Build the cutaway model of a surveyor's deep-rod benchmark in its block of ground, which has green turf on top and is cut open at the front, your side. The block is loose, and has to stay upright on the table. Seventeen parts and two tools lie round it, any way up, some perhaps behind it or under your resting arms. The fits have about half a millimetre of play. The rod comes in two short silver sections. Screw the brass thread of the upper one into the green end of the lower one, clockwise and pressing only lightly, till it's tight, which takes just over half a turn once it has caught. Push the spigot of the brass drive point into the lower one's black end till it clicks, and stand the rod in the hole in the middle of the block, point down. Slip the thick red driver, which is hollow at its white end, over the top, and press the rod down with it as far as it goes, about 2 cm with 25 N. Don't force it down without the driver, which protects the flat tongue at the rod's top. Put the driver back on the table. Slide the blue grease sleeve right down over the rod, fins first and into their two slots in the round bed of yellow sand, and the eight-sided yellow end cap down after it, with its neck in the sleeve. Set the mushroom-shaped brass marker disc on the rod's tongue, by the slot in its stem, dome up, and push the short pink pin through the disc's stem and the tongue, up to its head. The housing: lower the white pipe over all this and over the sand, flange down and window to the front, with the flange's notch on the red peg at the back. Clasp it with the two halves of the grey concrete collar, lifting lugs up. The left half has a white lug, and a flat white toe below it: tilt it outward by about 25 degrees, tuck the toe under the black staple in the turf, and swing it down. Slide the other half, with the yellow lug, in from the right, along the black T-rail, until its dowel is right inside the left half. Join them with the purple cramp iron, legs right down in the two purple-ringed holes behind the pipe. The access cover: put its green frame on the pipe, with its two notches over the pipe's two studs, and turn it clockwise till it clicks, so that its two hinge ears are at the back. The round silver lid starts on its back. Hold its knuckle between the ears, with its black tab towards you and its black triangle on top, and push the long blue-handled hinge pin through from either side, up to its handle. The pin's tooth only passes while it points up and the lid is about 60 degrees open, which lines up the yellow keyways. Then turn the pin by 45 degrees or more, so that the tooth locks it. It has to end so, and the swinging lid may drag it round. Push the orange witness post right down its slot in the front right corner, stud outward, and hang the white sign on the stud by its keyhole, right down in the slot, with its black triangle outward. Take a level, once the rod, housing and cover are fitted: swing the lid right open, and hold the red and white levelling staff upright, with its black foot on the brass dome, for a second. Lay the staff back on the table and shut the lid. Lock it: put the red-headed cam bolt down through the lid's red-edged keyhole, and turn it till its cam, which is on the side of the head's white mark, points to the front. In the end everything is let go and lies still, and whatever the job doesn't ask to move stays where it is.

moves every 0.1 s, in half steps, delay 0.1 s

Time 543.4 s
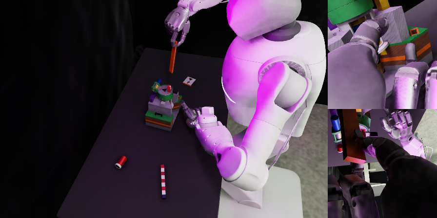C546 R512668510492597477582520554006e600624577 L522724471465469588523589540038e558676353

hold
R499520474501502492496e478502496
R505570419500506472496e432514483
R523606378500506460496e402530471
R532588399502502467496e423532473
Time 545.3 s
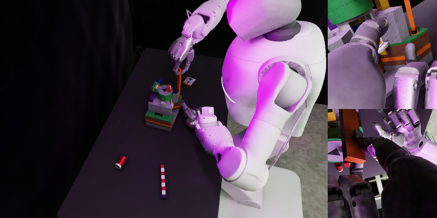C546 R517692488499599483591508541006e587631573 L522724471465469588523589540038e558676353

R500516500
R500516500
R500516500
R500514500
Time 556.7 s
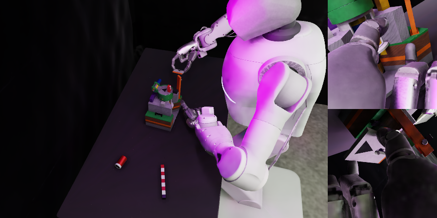C546 R518711524476571434594501467046e618643579 L522724471465469588523589540038e558676353

R483432472479490516500e498506499
R495476490493496506500e500502500
hold
hold
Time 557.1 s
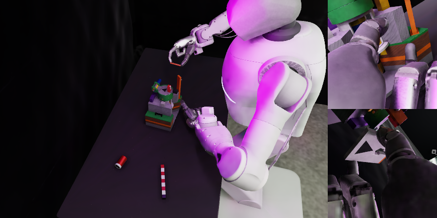C546 R515699520474559424596506472046e617644578 L522724471465469588523589540038e558676353

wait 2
R494494487497498503500e494508500
R480478456488494510500e480528497
R465456423473490520500e466556489
R455436404461490528500e459580478
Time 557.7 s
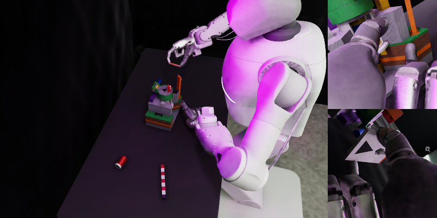C546 R512696513473552419596510475046e615649577 L522724471465469588523589540038e558676353

R454420408454496532500e464598465
R457412432447504531500e477606453
R463418467448512529500e492604443
R471432497453516523500e505592442
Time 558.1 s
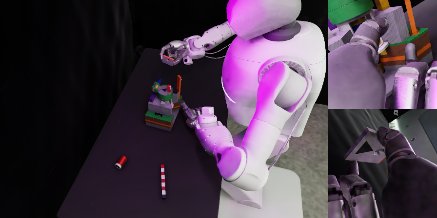C546 R502679497465514407592523469046e609668570 L522724471465469588523589540038e558676353

R480454518464516516500e511570449
R488476519477512510500e510542468
R495492507490506503500e503516486
hold
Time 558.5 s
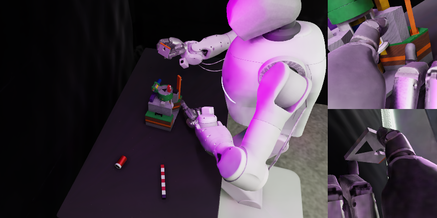C546 R499670499456489411586524455046e610681561 L522724471465469588523589540038e558676353

hold
hold
hold
L495480492503500503500e504490491
L483428466508504514500e514462463
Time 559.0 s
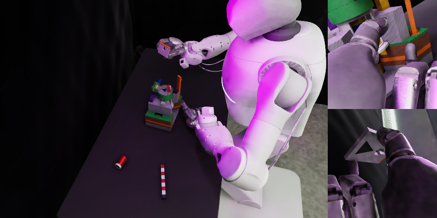C546 R498670499456489411586523454046e610682561 L522723471465469588523588541038e559674351

L480372439511510528500e527426435
L495338430509516538500e537398426
L524338438504520540500e542388435
L542370458499522536500e537400452
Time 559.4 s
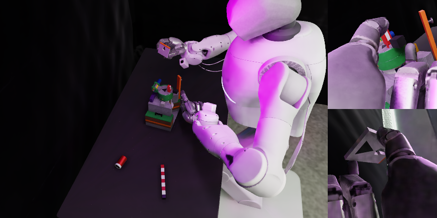C546 R498670499456489411586523454046e610682561 L521695459482456588508589545038e564660341

L536424477497518525500e525434473
L514472490498508510500e512474492
L503496497
hold
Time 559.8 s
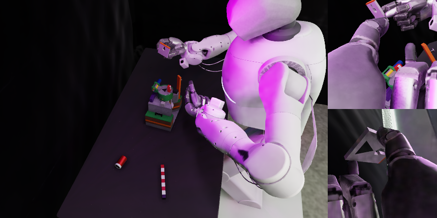C546 R498670499456489411586523454046e610682561 L526681455497456590499590544038e569648335

hold
hold
L497494501500500504500e499502502
L490482503503504514500e495502502
L483468504505508527500e490504505
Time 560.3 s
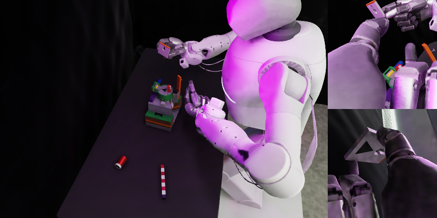C546 R498670499456489411586523454046e610682561 L526680455499455589497589545038e568648335

L480454507505512543500e485504505
L479444509505516553500e482506508
L480436507503520559500e477504510
L483436506500524566500e474500512
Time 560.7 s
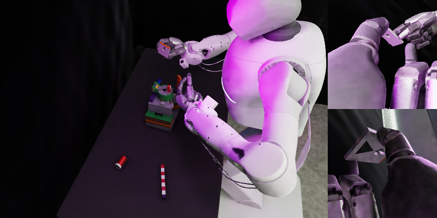C546 R498670499456489411586523454046e610682561 L522670456523456587472583549038e565649336

L485442505496526571500e469496514
L487450501492526572500e466492515
L484458498486526572500e466488515
L479468494481526572500e466484515
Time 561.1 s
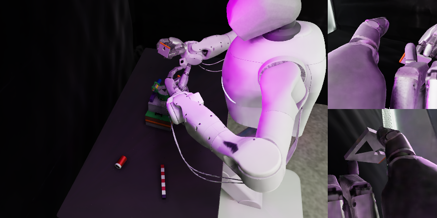C546 R498670499456489411586523454046e610682561 L518658457557483580443562554038e559647339

L474474490478522569500e468478516
L467478485475518561500e473476513
L462480481473514554500e476474512
L462482481476510546500e481476510
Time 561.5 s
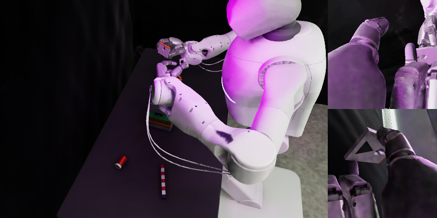C546 R498670499456489411586523454046e610682561 L512653454567528569427540555038e553643342

L467484481479506537500e486478508
L473488486484502526500e492484505
L484492492490502515500e494490504
L495496496498502506500e497496501
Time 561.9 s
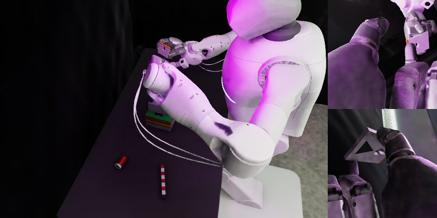C546 R498670499456489411586523454046e610682561 L505650450559553561420528553038e550639343

hold
hold
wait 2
L496506511496500505500e492498505
L489518541487500518500e472496522
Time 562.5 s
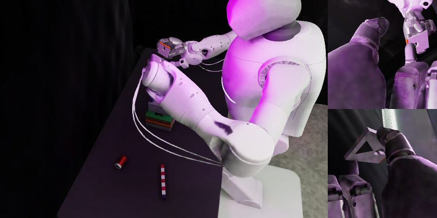C546 R498670499456489411586523454046e610682561 L505650450559554560420527554038e549638345

L480528574478498536500e449490543
L475526600476500551500e437482559
L475512615477500560500e431476574
L482494620482500564500e435470580
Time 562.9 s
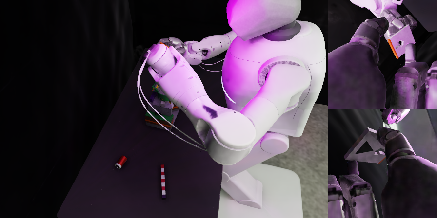C546 R498670499456489411586523454046e610682561 L500655467537578550413510549038e539635354

L491478612490502560500e447468576
L500474590496504550500e462472565
L504480557499502530500e481482540
L504492523500500511500e492492516
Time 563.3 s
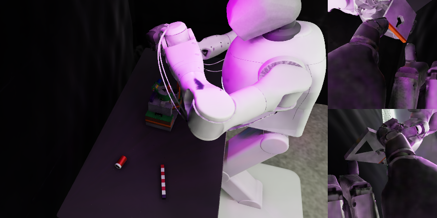C546 R498670499456489411586523454046e610682561 L498652487503590544416478550038e529630368

L502498505
L500500500
hold
hold
L499506502502500501519
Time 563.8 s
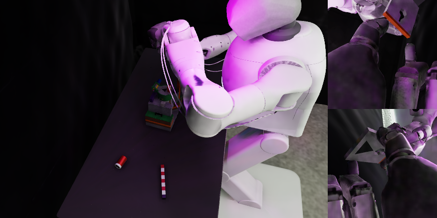C546 R498670499456489411586523454046e610682561 L498651489501590544417476550038e528629370

L499514504503498503519
L499516504503498503521
L499514504502498501513
L501514503502498501506
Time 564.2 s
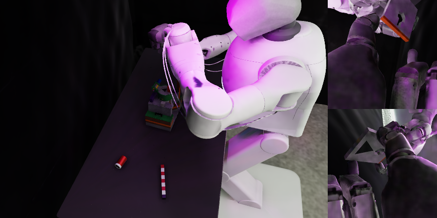C546 R498670499456489411586523454046e610682561 L498653490499589546417474549064e528630370

L501512503
L499510504e500490500
L499510504e499488502
L502508505
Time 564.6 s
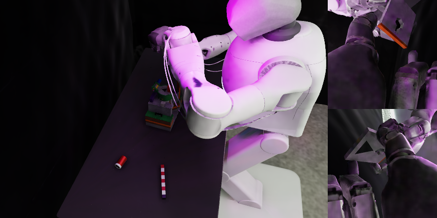C546 R498670499456489411586523454046e610682561 L498656491498589546416473548067e528630370

L502508505
L500506504
L499506504
L499508504
